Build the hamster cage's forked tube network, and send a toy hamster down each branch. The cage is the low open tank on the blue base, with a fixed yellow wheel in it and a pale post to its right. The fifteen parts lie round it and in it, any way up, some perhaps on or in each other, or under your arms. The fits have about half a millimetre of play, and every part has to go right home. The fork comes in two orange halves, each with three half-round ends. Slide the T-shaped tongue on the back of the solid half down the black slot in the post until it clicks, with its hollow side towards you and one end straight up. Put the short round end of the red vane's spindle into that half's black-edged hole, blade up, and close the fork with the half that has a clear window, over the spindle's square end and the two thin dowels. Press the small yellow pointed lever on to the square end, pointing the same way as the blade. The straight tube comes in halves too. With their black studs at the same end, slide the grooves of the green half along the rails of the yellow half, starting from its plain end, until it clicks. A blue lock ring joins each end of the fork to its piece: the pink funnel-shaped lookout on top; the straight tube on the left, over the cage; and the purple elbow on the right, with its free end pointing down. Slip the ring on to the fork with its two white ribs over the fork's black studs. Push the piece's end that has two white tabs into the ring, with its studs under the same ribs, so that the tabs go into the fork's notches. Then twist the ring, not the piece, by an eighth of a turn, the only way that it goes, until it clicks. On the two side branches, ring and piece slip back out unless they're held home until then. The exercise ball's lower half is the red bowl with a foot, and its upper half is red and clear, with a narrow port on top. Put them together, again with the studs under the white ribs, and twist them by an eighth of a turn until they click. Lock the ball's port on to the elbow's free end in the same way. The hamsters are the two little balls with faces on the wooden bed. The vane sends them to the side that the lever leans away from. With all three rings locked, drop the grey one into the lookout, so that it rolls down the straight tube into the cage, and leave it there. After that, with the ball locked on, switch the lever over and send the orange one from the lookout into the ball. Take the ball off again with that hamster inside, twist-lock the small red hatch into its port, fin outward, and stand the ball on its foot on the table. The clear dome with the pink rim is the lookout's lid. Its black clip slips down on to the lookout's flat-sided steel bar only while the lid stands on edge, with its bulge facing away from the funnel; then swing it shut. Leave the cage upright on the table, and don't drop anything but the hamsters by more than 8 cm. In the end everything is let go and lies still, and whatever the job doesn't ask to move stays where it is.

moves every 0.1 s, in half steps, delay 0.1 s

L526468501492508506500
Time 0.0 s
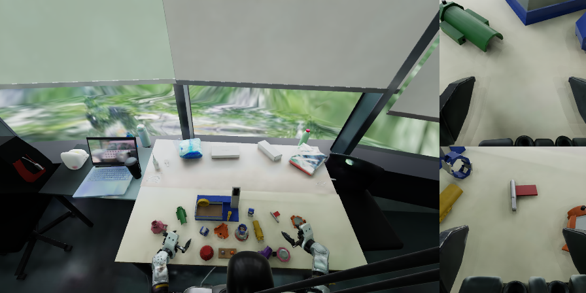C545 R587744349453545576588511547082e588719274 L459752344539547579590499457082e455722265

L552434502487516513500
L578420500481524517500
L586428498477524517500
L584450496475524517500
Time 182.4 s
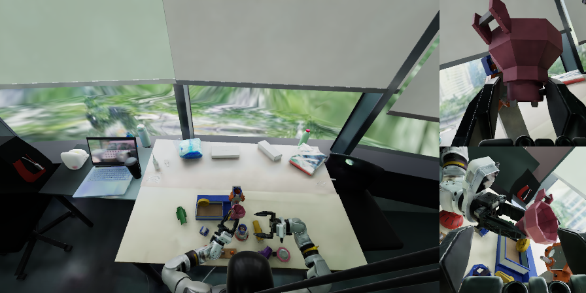C545 R538705338400504507504439579073e591704293 L522710353550456575586533462036e460717298

R489504517461506526500 L508490500506498492490
R487504515461506526500 L500488500
R487504515461506526500 L504488498
R489504513463506524500 L504488498
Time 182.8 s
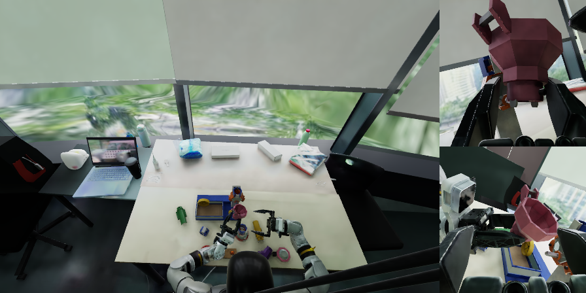C545 R537705342401491514517461591073e590706292 L523711354547452574588530464036e464719299

R487502513465504524500 L504488498
R488504511467504522500 L504488498
R486504509469504522500 L504488498
R488502507473502519500 L504490498
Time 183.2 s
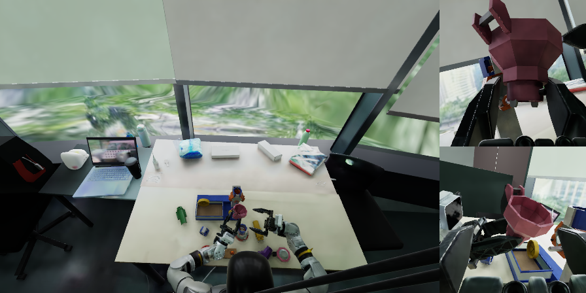C545 R536706344404481522525484595073e589708292 L523710354546452574589530464036e464719299

R486502507475502517500 L504492498
R488502507475502515500 L502496498
R488502505477500515500 L502496498
R488502503479500515500 L502496498
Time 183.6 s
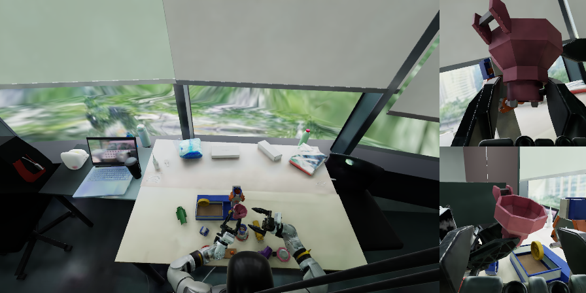C545 R535706347407475528529501596073e589709291 L523710353546451574589529464036e464719299

R488502505479502515500 L502496500
R488502503481500513500
R488502503481500513500
R490502500488500509500
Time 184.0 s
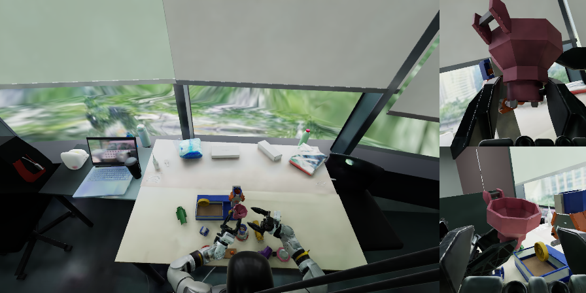C545 R534706348410472534531515594073e589710291 L523710353546451574589529464036e464719299

R490502496494498504500
R492500494
R492500494
R492500494
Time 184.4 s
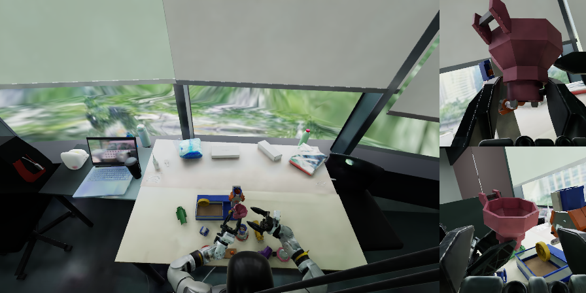C545 R534706349411471536531520593073e588711290 L523709353546451574589529464036e464719299

R494500494
R492500494
R494500494
R494500494
R492500494
R492500494
R494500494
R492500494
R492500494
R492500494
R494500494
R492500494
R494500494
R494502494
R494502494
R496502496
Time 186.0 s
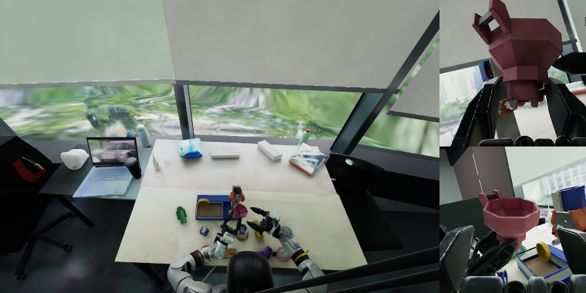C545 R533706349411470536531521593073e588711291 L524709353546451574589529464036e465719299

R496502496
R496502496
R496502496
R496502496
R496502496
R496502496
hold
R480494503
R466490510498498500500
R461490512
R476494507
R480496505
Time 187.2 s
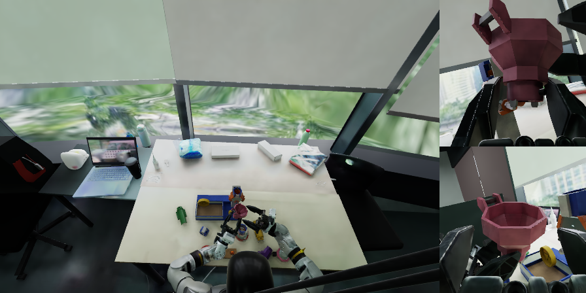C545 R529704350411470535530522593073e587711293 L524709353546451574589529464036e465719299

R480494505
R480492505
R482492505
R482492505
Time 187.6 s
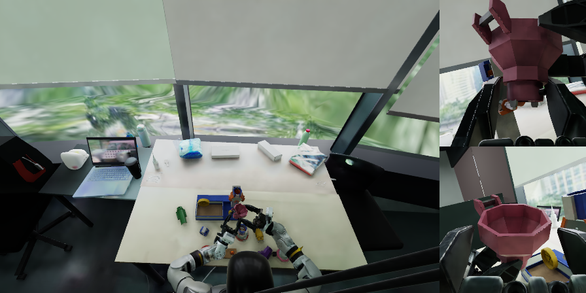C545 R526704351411470536530522593073e585711294 L524709353546451574589529464036e465719299

R482494505
R482494505
R484494507
R490496504500500498460
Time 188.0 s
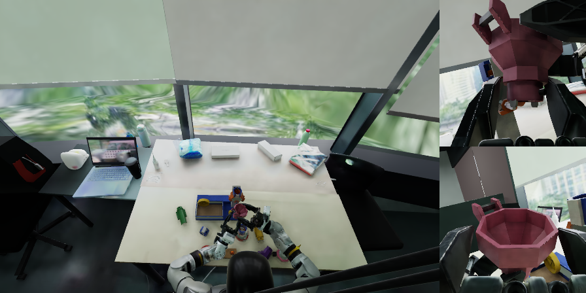C545 R523703352411470535529522593073e584711296 L524709353546451574589529464036e465719299

R494498502500500498460
R496498500500500498460
R496498500500500498460
R498498500500500500460
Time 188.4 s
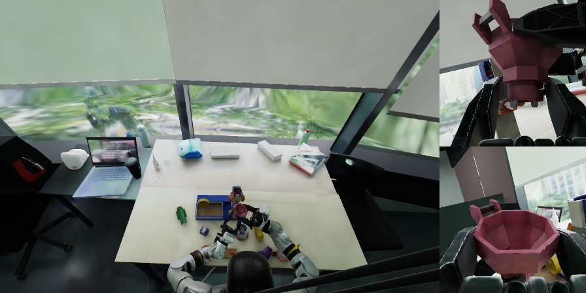C545 R523703352411470535529523593060e584711296 L524709353546451574589529464036e465719299

R496498498
hold
R496498498
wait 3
L500502500500500500514
L500502500500500500511
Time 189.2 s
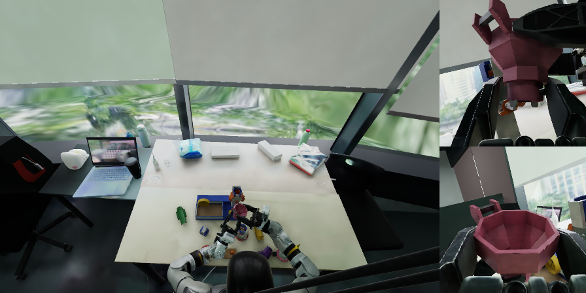C545 R522702352411471536530523593060e584711296 L524709353546450574589529464036e464719299

L500502500500500500508
hold
hold
hold
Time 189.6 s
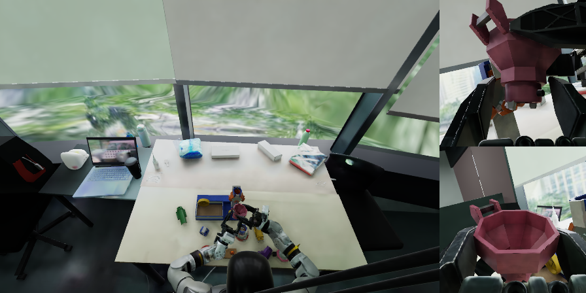C545 R522702352411471536530523593060e584711296 L524709353546450574589529464045e465719299

hold
hold
L494506490
L489512482
L487514479
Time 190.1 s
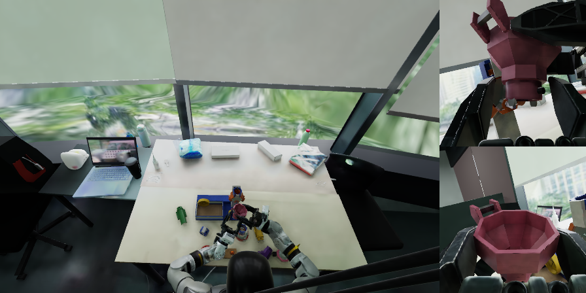C545 R522702352411471536530523593060e584711296 L523710353546451574589529464045e464720299

L493506484
L495506486
L495508486
L493510484
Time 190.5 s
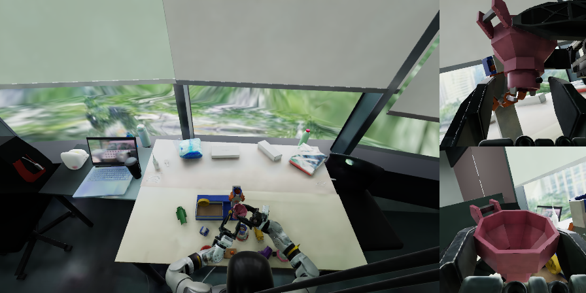C545 R522703352411471536530523593060e584711296 L521711350546450574589529464045e463720297

L491508484
L491508484
L495506486
L498504492
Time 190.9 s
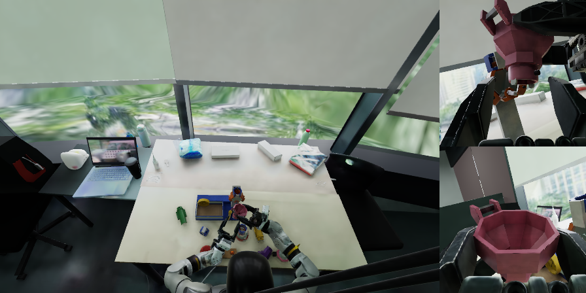C545 R522702352411471536530523593060e584711296 L520713348546450574589529465045e462720296

L500502494
L500504496
L500504496
L500504498
L500504498
L500504498
L500504498
L500504498
L500504498
hold
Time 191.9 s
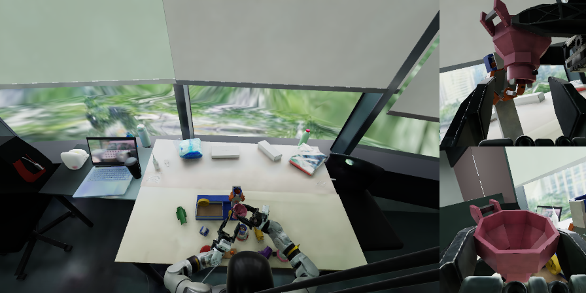C545 R522702352411471536530523593060e584711296 L520713348546450573589529464045e462720295

hold
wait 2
R500490508502510490490
R499480516503522480490
R497474518503528474490
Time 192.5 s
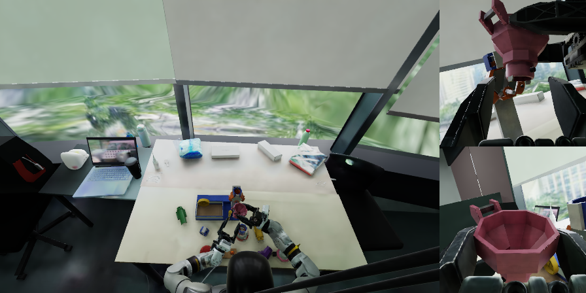C545 R522701353412473539534521592060e584710296 L520713347546450574589529464045e462720295

R495476518503530472490
R495478518501530472490
R497480518501530472490
R499482520501530472490
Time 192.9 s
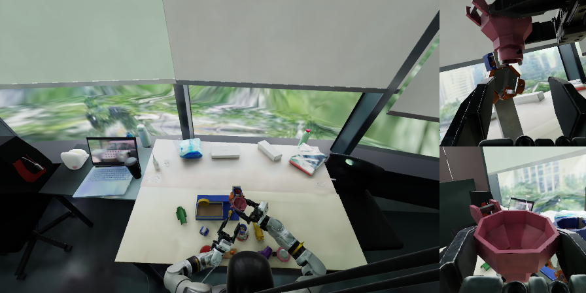C545 R521696357417486554552512584060e588704297 L520713347546450574589529464045e462720295

R499484520501532472490
R501500518501528476490
R505516514499522480490
R507530512499514488490
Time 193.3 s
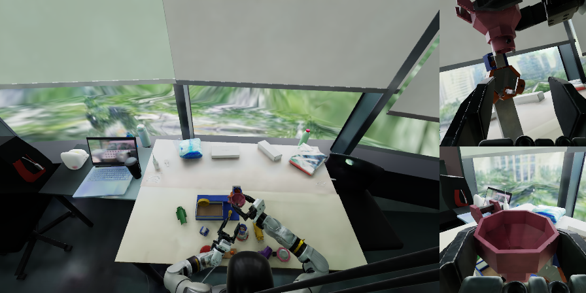C545 R520693360425497566566502575060e588699299 L520713347546450574589529464045e462720295

R504534506500506494490
R504524504
R506512504
R532516494494506494490
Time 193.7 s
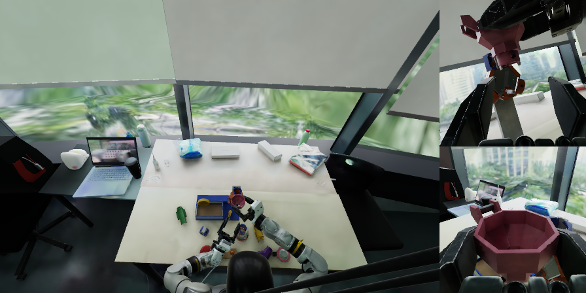C545 R520697361428500569569499572060e589699298 L520713347546450574589529464045e462720295

R559526483488510491490
R567526477484512491490
R563520475484512493490 L500478510506504508524
R565522475484512491490 L501456520513508515524
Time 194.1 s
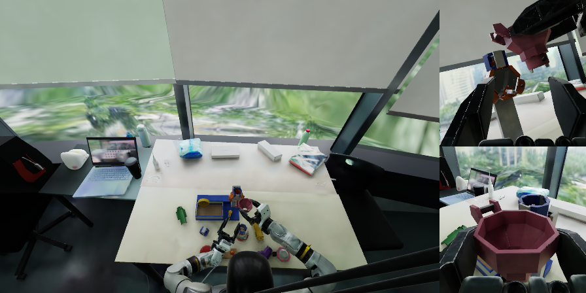C545 R530701358432508573573499568060e593696292 L520713348547450573588530464051e461720295

R565524477484510491490 L501448524513510519513
R565524475484510491490 L499448526513510519500
R569524475484512493490 L499450528515508519500
R567520477486512493490e514466451 L497454526515508517500
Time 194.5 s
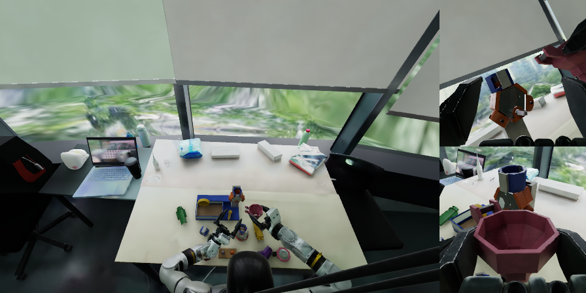C545 R542706353438521576577500563060e598690284 L520705351558451566581544462069e458713299

R567520479486512493490 L493464528515506519500
R571516479486512491490 L489470531515506519500
R571514481486512491490 L487472531515506519500
R571518479486512493490 L483478531513504521500
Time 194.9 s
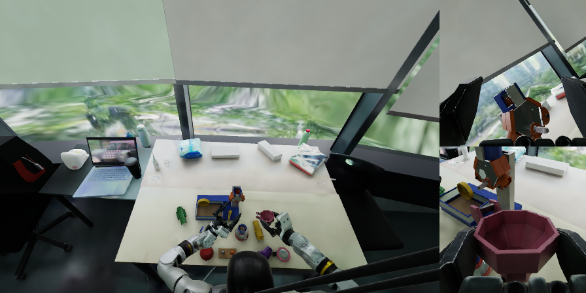C545 R554710349445532577582500558060e600682275 L520700355567454558572558462069e456708302

R575522478486514491490 L480484533515502523500
R575524480486514491490 L479486531513502519500
R575528480484514491490 L477496529513502521500
R575528480484516491490 L477502527513502519500
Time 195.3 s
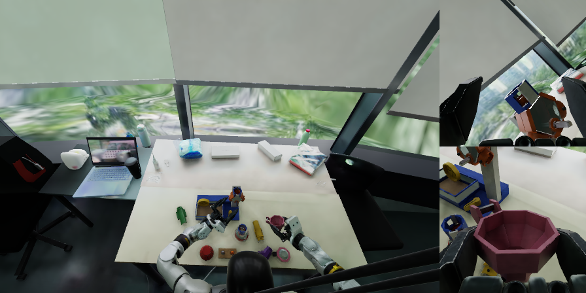C545 R565713344451541577584500554060e598673271 L518699360576460552561570464069e457704305

R571526481486516491490 L477504527513500519500
R559522483488514493490 L483504521511502516500
R542516490492510496490 L481508517509500514500
R528512495494508498490 L483512515509500512500
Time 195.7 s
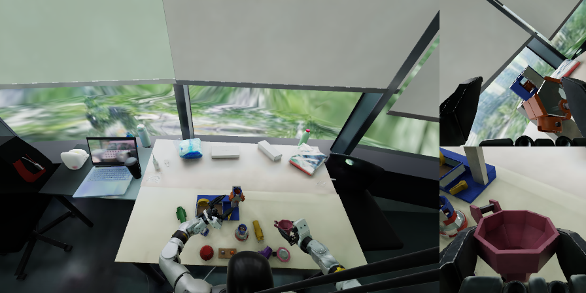C545 R573716342457548576587500550060e596669270 L515701363581466549552579467069e458704307

R520510497496506498490 L483512515509500512500
R518510497496506498490 L485508513508500510500
R518508497496506496490 L485504513506498508500
R518508497496506496490 L487502513506498508500
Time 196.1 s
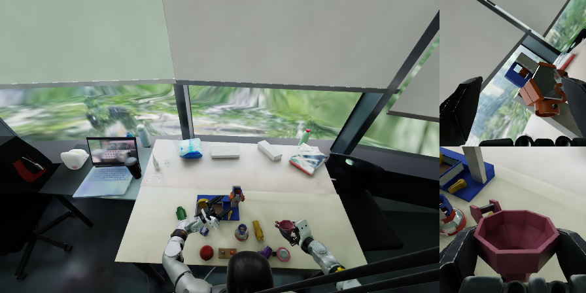C545 R574716341457548576587500549060e596668270 L513705364583471547546583469069e461704308

R518510497496506496490 L489502513506498508500
R518510497496506498490 L488502511506498508500
R518508497496506498490 L488500511506498506500
R518508497496506498490 L492494508
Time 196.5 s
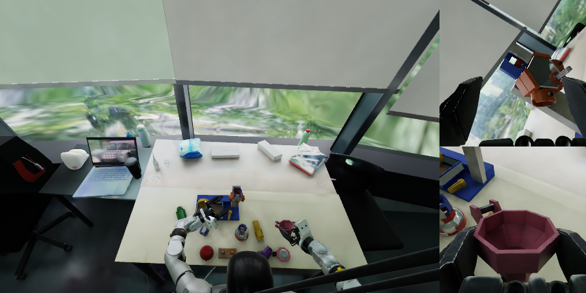C545 R574716341457548576587500549060e596668270 L512708365585475546542586470069e462705309

R518510497496506498490 L494488506
R518508499496506496490 L494486506
R518508499496506496490 L494486506
R518508499496506496490 L494488506
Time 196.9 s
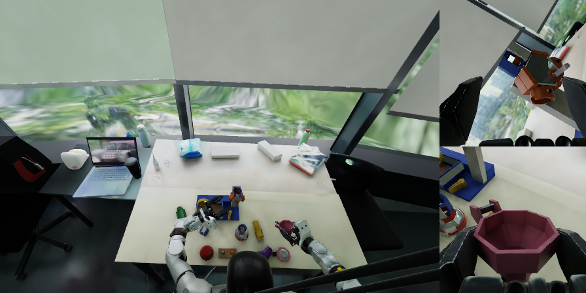C545 R574717341457549576587500549060e596668270 L511708366585475546541587471069e463705310

R518506499498506498490 L494488506
R518506499498506498490 L496486506
R514504499 L496486506
R512506499498506498490 L496486506
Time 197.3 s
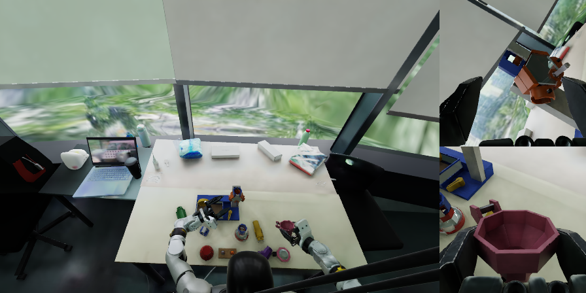C545 R575717341457549576587500549060e596668270 L511708366585475546541587471069e463705310

R512506497498506498490 L494488508
R512506497 L494488508
R512506497 L494488506
R512506497 L496486506
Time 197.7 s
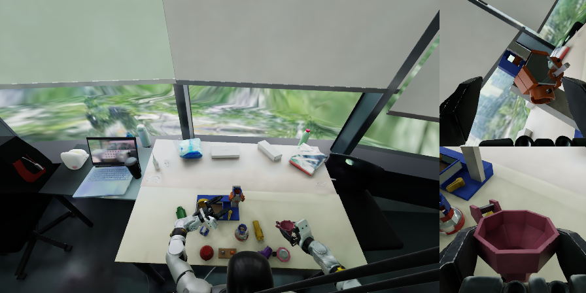C545 R575717341458549576587500549060e596668270 L511708366585475546541587471069e463705310

R512506497 L496486506
R512506497 L494488506
R512506497 L494488506
R512506497 L494488506
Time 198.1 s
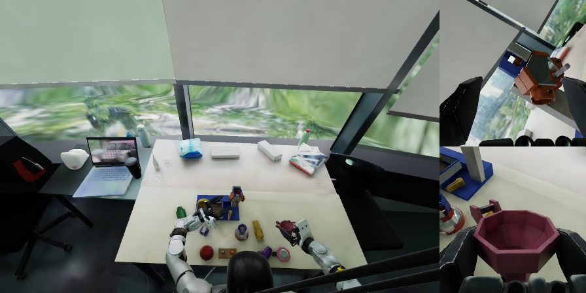C545 R575717341458549576587500548060e596668270 L511708365585475545541587471069e463705310

R510504500 L494488508
R508502500 L494488508
R504502500 L494488508
L496488506
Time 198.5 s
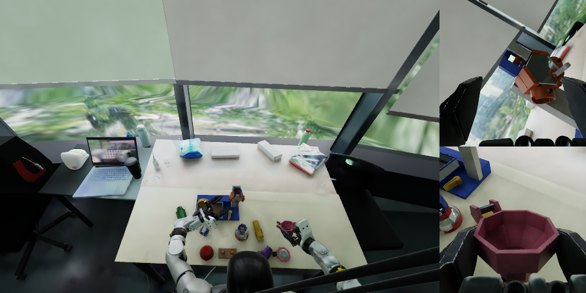C545 R576717341459550576588500547060e596667269 L511708366585475546541587471069e463705310

L496488506
L496488506
L496488506
L496488506
R500470500 L496486506
R500440500 L496486506
R496420498 L496488506
R494418498 L496488506
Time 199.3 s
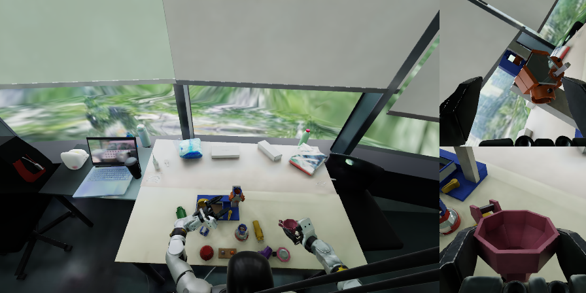C545 R577711341461551577589498546060e594664268 L511708366585475546541587471069e463705310

R494418498e494496464 L496486506
R502422496 L496486506
R510434492490504500490 L496486506
R508430494492504500490 L496488506
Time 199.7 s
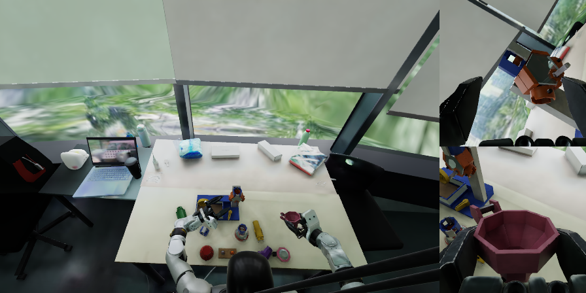C545 R576696341459549577588499548060e592661263 L511708366585475546541587471069e463705310

R483438513504498504490 L496488506
R459456528510494508490 L494490506
R436474541517490511490e536552544 L494490506
R432480545519490511490e539566554 L496490504
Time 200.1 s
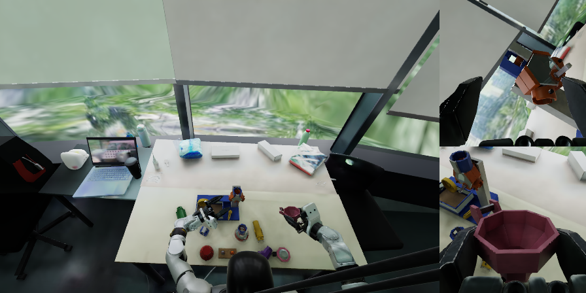C545 R571687344455546577587502549060e593663265 L511708366585475546541587472069e463704310

R457490528512492503490 L498490504
R467512528504496502490 L498490504
R456508536508494504490 L496492504
R459498528510494504490 L496492504
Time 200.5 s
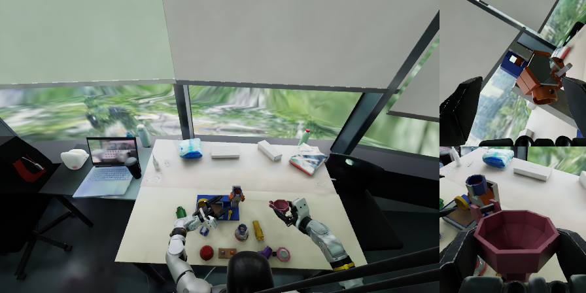C545 R561687350448538577584504555060e598672273 L511707366585475546541587472069e463704310

R461486530514496503490e502548550 L496492506
R452486538518494505490e497556562 L496492506
R459480530516494505490 L496492506
R465476532518498503490 L496490504
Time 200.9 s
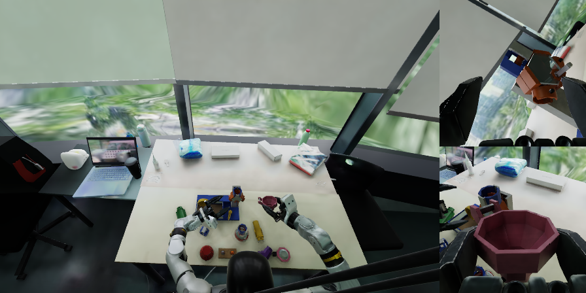C545 R552688356442532575580505559060e598681283 L511708366585475546541587472069e463704310

R452482536518494505490 L496490504
R457488528514492505490 L496490504
R459490532516494503490 L496490504
R448488537518492507490 L496490504
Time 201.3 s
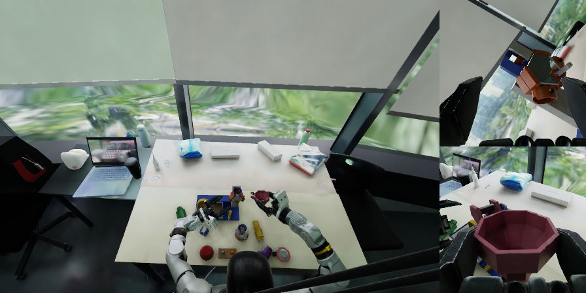C545 R545687361439524575578504562060e595686291 L511708366585475546541587472069e463704310

R453486528516492505490 L496490504
R457484530516494505490 L496490504
R448482535518492507490 L496492504
R453484528516492505490 L498492504
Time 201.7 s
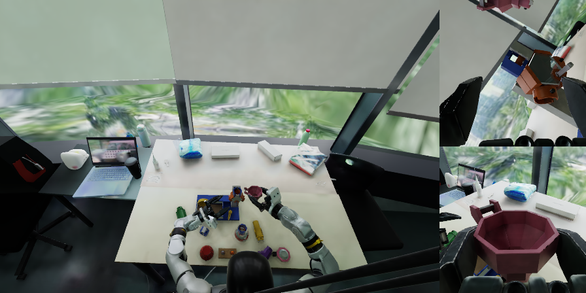C545 R537687367435516574576504565060e591690297 L511707366585475546541587472069e463704310

R461484526516494503490 L498492504
R459482524516492503490 L498494502
R451482522514490505490 L498494502
R467482518512494503490 L498494502
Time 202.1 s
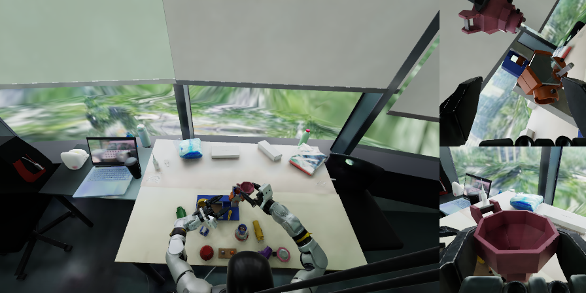C545 R530687372432509573573503568060e586694303 L511707366585474546541587472069e463704310

R471484511512494503490 L496494504
R472484509512494503490 L496494504
R470484505512494503490 L496494504
R474484505512494501490 L496494504
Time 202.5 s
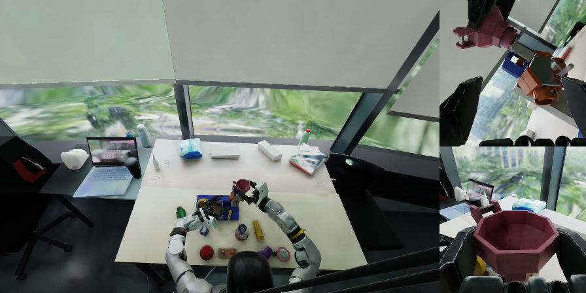C545 R526688375431505572572503569060e582695306 L511707366585474546541587472069e463704310

R474484503512494501490 L496494504
R474486503510494502490 L496494504
R474484503510494502490 L496496504
R478482501510494502490 L496494504
